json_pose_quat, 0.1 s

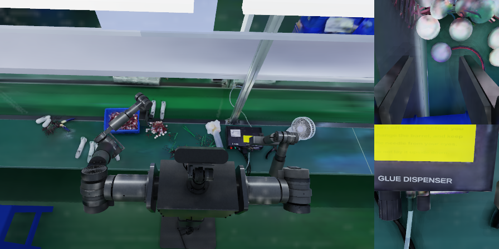R 376 -418 113, 30 0 -95, -2 -100 -1, 80. L 564 323 32, 1 0 -100, -100 1 -1, 27. Camera -174 49 1324, 49 -1 -87, 1 -100 2
{"right": {"position": [0.376, -0.418, 0.113], "rotation": [0.004, -0.988, 0.013, -0.154], "gripper": 0.080}, "left": {"position": [0.564, 0.323, 0.032], "rotation": [0.002, -0.705, 0.710, -0.003], "gripper": 0.027}}

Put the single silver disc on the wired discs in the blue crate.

{"right": {"position": [0.377, -0.415, 0.113]}, "left": {"position": [0.562, 0.323, 0.017], "rotation": [0.001, -0.706, 0.708, -0.002], "gripper": 0.026}}
